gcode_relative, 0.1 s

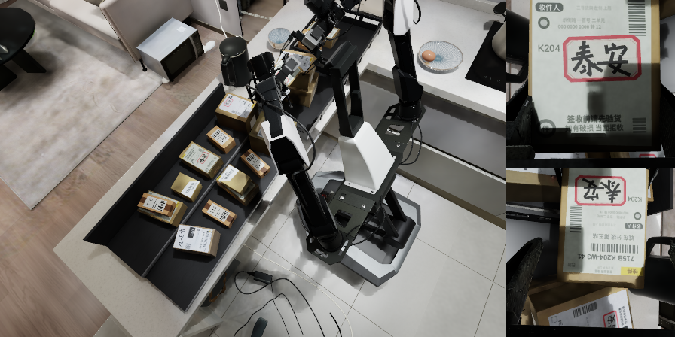R 363 -40 289, 33 68 -65, 88 2 47, 100. L 382 40 247, 36 -65 -67, -88 0 -47, 77. Camera -2 564 929, 33 -28 -90, -79 -60 -11

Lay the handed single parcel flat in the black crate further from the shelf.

T1 G91 G1 X5.6 Y4.5 Z-10.1 A0.4 B-0.5 C-0.1 S99.6
T2 G91 G1 X0.0 Y0.0 Z0.0 A0.0 B0.0 C0.0 S37.0
